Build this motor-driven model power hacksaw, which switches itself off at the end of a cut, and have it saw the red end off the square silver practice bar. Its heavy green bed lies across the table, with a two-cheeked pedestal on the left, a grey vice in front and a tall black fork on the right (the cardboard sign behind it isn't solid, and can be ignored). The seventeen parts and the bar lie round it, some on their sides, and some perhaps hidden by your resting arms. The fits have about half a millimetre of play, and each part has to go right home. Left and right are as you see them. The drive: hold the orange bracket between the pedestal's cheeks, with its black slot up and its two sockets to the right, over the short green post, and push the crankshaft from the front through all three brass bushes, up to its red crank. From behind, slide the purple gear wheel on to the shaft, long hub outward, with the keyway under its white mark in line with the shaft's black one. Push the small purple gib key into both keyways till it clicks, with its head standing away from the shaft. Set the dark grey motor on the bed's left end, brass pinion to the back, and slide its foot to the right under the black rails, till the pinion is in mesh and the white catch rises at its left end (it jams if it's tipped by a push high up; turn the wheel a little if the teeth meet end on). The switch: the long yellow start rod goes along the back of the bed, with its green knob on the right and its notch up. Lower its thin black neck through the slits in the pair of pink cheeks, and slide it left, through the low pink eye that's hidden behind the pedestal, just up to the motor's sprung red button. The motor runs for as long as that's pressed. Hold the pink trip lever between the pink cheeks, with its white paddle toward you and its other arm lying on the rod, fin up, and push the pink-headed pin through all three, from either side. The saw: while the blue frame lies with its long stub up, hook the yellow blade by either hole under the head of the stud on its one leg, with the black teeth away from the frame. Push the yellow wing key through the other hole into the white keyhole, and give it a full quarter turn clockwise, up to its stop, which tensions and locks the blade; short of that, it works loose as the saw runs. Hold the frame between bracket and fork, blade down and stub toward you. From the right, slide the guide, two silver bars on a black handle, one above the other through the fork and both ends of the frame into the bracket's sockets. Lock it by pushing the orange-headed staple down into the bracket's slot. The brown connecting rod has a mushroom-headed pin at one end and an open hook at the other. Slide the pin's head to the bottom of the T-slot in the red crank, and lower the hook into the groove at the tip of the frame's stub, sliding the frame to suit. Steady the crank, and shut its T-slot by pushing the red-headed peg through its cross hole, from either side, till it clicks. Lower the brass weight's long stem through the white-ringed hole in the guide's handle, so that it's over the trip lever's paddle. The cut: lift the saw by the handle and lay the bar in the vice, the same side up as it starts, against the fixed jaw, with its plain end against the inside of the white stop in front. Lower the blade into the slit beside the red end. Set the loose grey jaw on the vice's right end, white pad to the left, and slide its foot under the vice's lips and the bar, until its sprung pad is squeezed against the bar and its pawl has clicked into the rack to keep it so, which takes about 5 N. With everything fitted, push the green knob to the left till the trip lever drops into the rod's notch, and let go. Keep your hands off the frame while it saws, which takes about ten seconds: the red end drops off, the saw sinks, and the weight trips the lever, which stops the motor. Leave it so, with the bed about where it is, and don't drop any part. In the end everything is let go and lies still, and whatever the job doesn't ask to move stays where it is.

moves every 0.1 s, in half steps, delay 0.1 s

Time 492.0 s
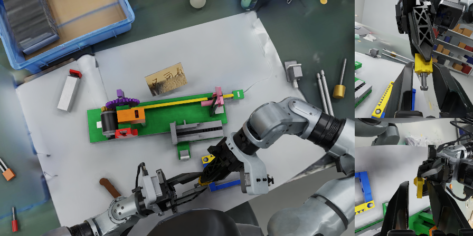C580 R510667247445561443426433499021e575637258 L510667248591480536529469409021e433657213

hold
hold
R499500498498500501478
R499500498498500501478
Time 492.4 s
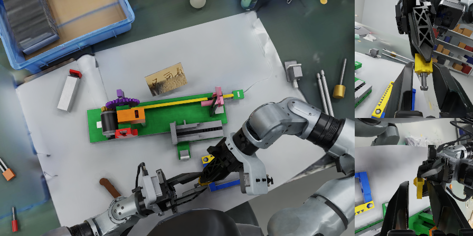C580 R510668247445561443426432499015e575637258 L510667248591480536529469409021e433657213

R500498500500500500491
R500500500500500500495
R500500500500500500495
R500500500500500500495
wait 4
L500500500500500500514
L500500500500500500513
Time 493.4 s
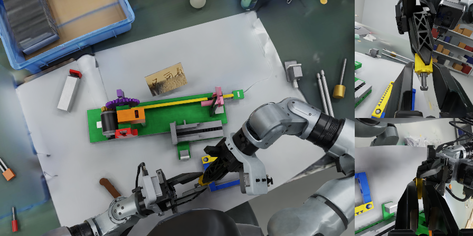C580 R509667247445560442427432500005e575638258 L510667248591480536529469409022e433657213

L500500500500500500510
hold
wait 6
R509506505504498495495 L489502495
R516514511507498490495 L477504491
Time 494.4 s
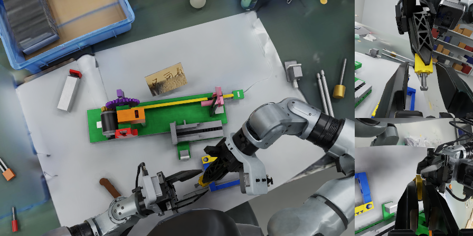C580 R510668247445561442426433499006e575637258 L510667248591480536529469409033e433656212

R521518514510498486495 L470508489
R516514511510500488495 L477508491
R518516511510498488495 L477508491
R521518514513498485495 L476508491
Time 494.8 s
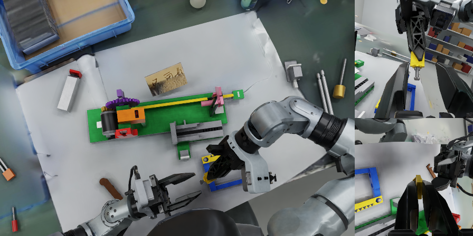C580 R512670248450567445422437496006e575637258 L506667246591480535528470409033e432655210

R524520517513498483495 L469510491
R526522518513498483495 L469510491
R522520517511498484495 L468510495499496504500
R520518516510498486495 L466510501500494506500
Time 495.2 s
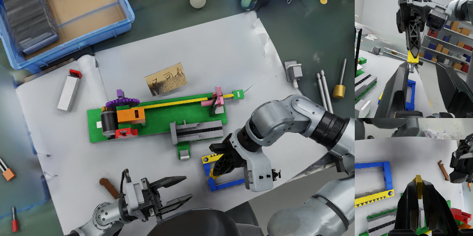C580 R516673251457575449417445490006e575636258 L501669245591480535528470409033e431652208

R519516514510500486495 L466508503500494508500
R519514514510500488495 L466510503499494510500
R517514513510500488495 L464510502499494510500
R517514513510498488495 L463510504501494511500
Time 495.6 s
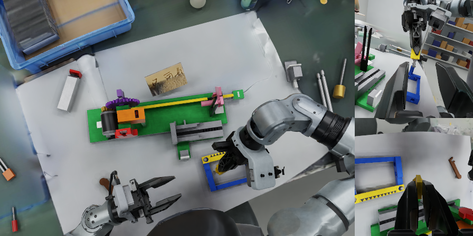C580 R519676253463580453413452487006e575635258 L496670245591484538533472410033e430649206

R515512513510498488495 L470508504502494509500
R517514513510500488495 L471508508502492509500
R521516514510500486495 L470508510501492511500
R522518517513500485495 L465508513502490513500
